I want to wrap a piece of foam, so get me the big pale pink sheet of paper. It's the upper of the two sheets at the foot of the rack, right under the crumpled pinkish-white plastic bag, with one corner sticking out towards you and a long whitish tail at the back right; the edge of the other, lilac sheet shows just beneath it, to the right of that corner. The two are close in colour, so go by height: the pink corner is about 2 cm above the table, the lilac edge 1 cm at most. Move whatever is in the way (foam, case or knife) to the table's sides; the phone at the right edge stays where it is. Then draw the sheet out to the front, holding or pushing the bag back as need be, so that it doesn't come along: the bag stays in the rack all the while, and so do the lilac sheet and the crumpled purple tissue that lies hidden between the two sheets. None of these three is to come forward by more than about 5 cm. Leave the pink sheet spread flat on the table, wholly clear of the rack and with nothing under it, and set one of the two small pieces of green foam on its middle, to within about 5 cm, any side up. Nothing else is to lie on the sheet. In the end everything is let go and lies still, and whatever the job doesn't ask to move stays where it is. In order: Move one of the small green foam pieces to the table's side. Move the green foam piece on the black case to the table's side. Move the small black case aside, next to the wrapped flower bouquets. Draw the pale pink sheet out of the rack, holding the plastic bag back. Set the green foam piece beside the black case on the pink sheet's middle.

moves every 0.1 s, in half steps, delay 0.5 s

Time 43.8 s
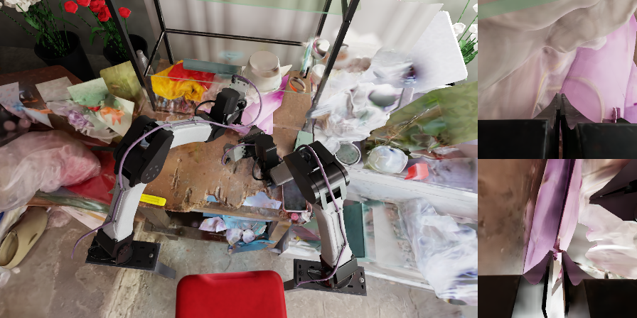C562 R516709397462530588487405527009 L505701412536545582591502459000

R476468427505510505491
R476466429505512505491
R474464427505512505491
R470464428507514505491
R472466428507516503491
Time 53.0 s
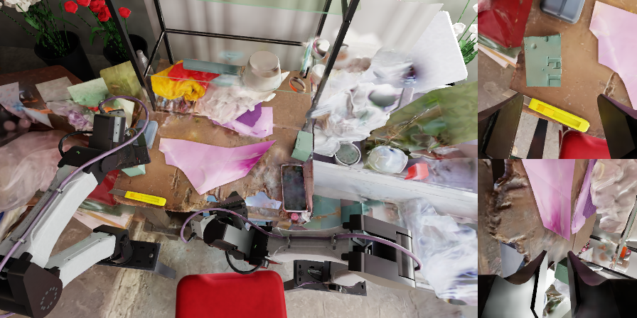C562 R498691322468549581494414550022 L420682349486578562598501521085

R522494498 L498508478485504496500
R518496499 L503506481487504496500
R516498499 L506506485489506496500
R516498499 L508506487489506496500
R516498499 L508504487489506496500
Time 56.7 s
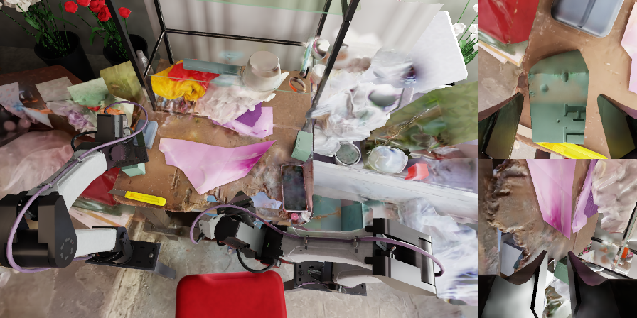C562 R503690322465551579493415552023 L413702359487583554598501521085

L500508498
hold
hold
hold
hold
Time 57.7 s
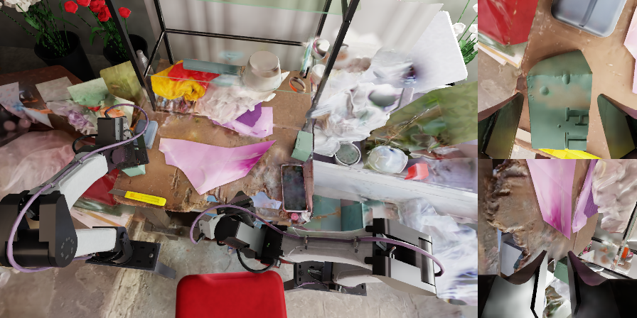C562 R503690322465551579493415552023 L413704359487583555598501521085

L500500498498500500487
L500500498498500500487
L500474498
L502446500
L527434502
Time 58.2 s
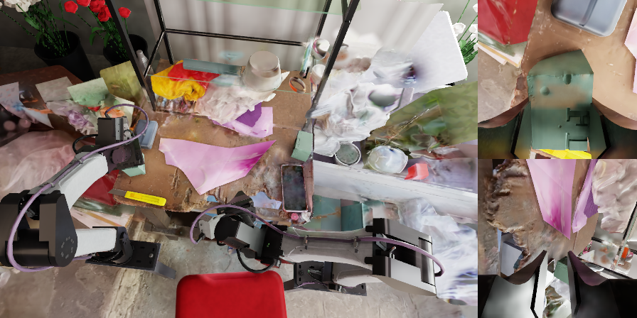C562 R503690322465551579493415552023 L413704359487583555598501521051

L554424507
L564434506
L569450503504492501490
L565464503505486503490
L572472506505486503490
L573478512503484504490
L573478514505482503490
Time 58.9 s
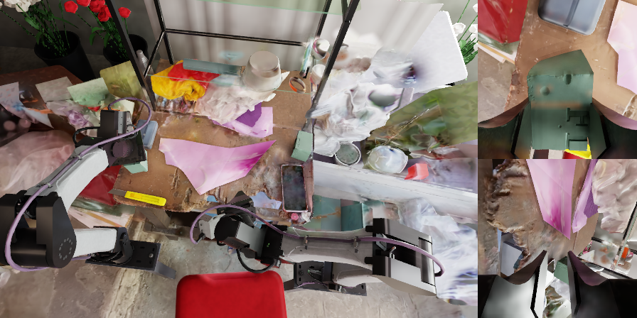C562 R503690322465551579493415552023 L418698359490584553599501517051

L574478516507482505490
L573476514507482505490
L574476516507482505490
L572476517507482503490
L573478514507484505490
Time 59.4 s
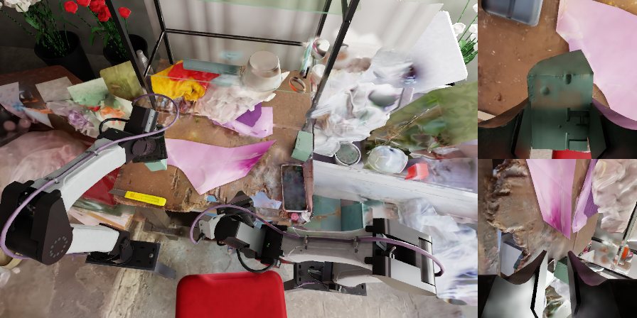C562 R503690322465551579493415552023 L436695360492585553599501515051

L573480512507484505490
L575480512507486505490
L573480512507486505490
L573480512507486505490
L569482513507486505490
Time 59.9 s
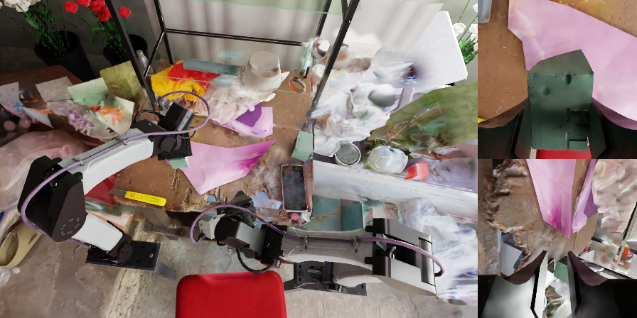C562 R503690322465551579493415552023 L454695362491585552599501516051

L542484507505486507490
L523500506505488507490
L511514504505488507490
L511520504505490507490
L513514506507492507490
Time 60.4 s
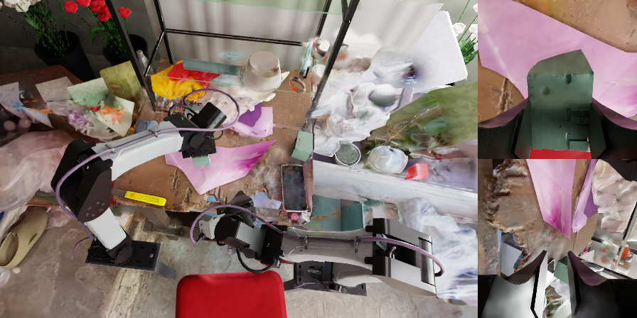C562 R503690322465551579493415552023 L473694364490584553598500518051

L509510507509494505490
L506506511511494504490
L502506514511494502490
L500512510509494505490
L497516507509494505490
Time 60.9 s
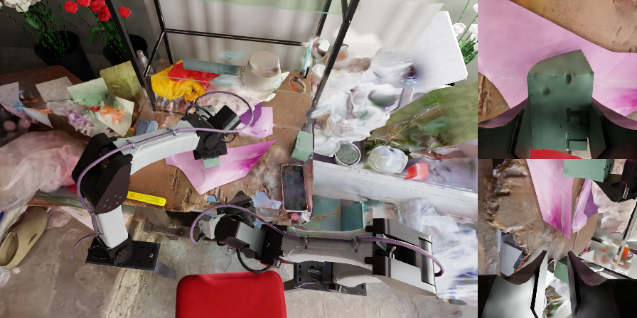C562 R503690322465551579493415552023 L479699364488585551598502521051

L494520503507494507490
L492520503507494507490
L495514505507494507490
L494508503507496505490
L494504503507496505490
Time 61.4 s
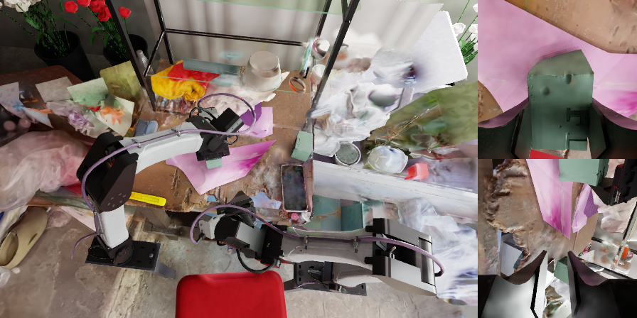C562 R503690322465551579493415552023 L481701365488585552598501521051

L492502503507496507490
L492502501507496507490
L492502501507496507490
L494502501505496505490
L492500501503496504490
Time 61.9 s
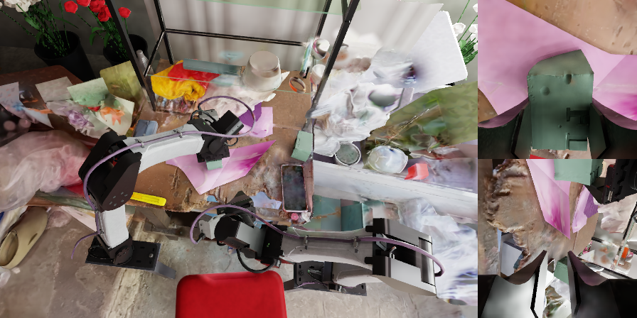C562 R503690322465551579493415552023 L481703365488585552598501522051

L492500501
L494502501
hold
hold
hold
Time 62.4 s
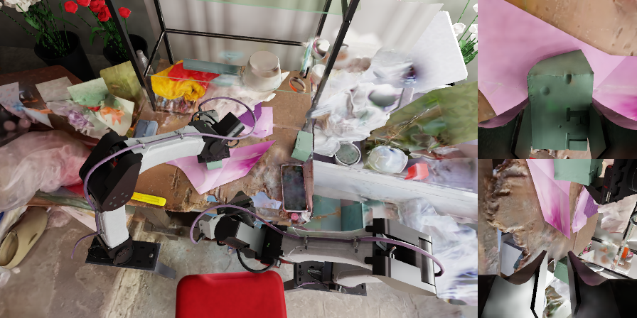C562 R503690322465551579493415552023 L480703365486583554597502522051

L500502498500500502526
L500502498500500502526
L498502498498500500520
hold
hold
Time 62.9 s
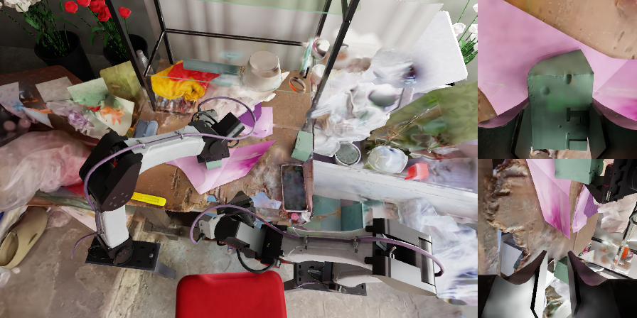C562 R503690322465551579493415552023 L480703365485583554597502523051

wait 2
L507474483
L511450466
L507412444
L507370434
L478362453509498492500
L447376472511496492500
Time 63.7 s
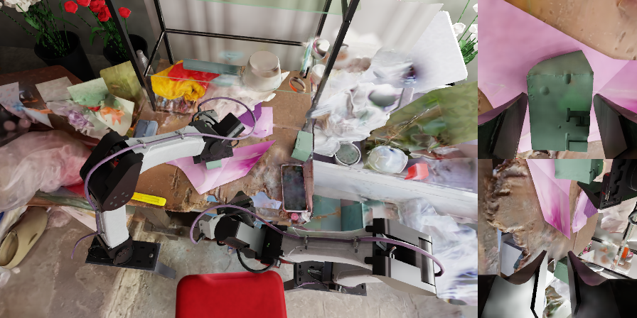C562 R503690322465551579493415552023 L480704366484582554597503524075

L418406483508496497500
L425442490
L419458491
L419460491
L412452492
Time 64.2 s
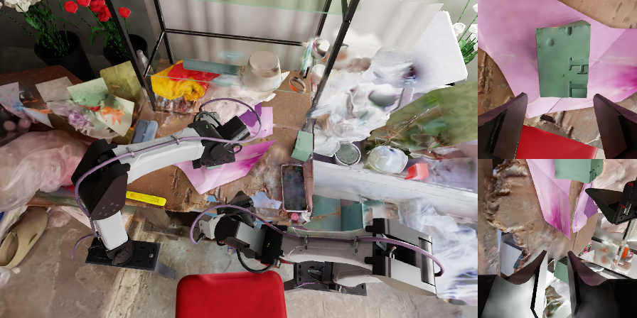C562 R503690322465551579493415552023 L481692355485584553598504521075

L428450494504506497500
L442456491501508496500
L453466487499508496500
L459472486497508496500
L466474487499508496500
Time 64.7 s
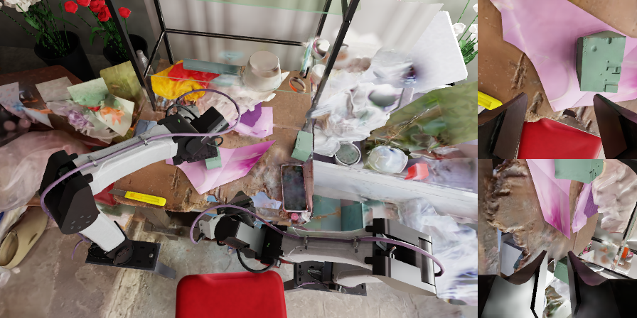C562 R503690322465551579493415552023 L466684355483583553597504526075

L471474486499508496500
L476476488499508494500
L480476489499508494500
L482478489501508494500
L484478488501506494500
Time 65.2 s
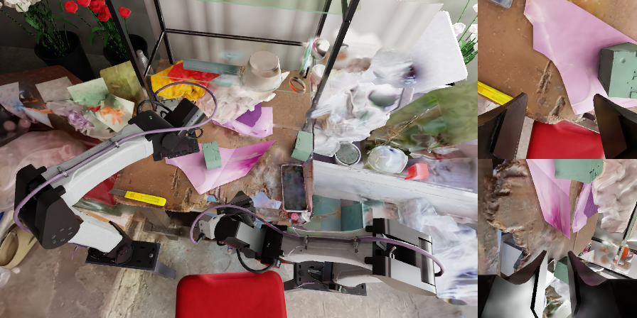C562 R503690322465551579493415552023 L455679355482582554596504527075

L484478488501506494500
L488478490501506494500
L494480489501506494500
L498482490501506494500
L498484490501506494500
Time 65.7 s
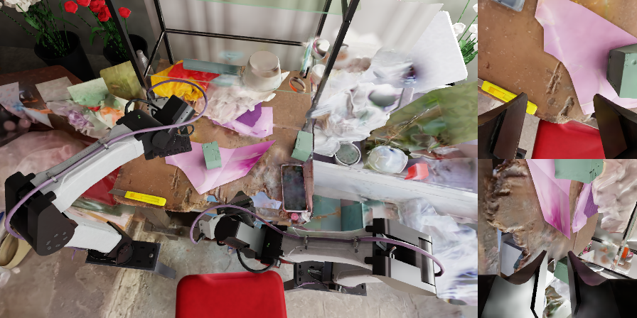C562 R503690322465551579493415552023 L450677355482582554597505526075

L498482490501506494500
L500482490501506494500
L501484492501504494500
L501492496
hold
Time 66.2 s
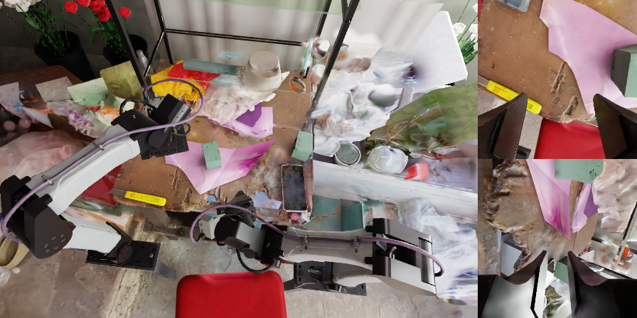C562 R503690322465551579493415552023 L448676354481582553597505525075

hold
hold
hold
hold
hold
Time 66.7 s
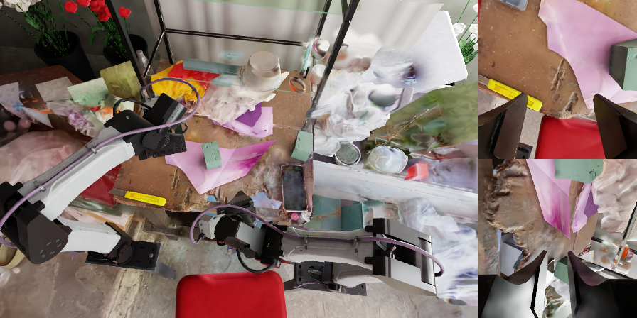C562 R503690322465551579493415552023 L448674353485583554597503523075

hold
hold
hold
hold
hold
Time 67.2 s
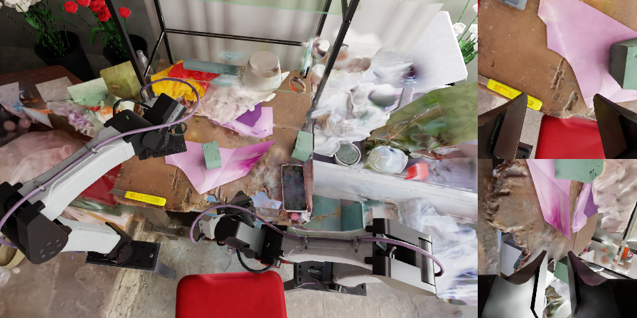C562 R503690322465551579493415552023 L448674353485583554597503523075

hold
hold
hold
hold
hold
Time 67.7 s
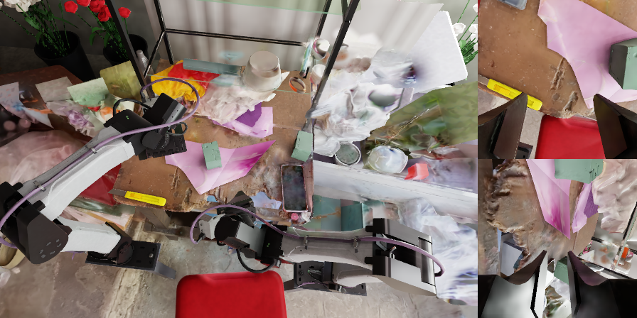C562 R503690322465551579493415552023 L448674353485583554597503523075

done
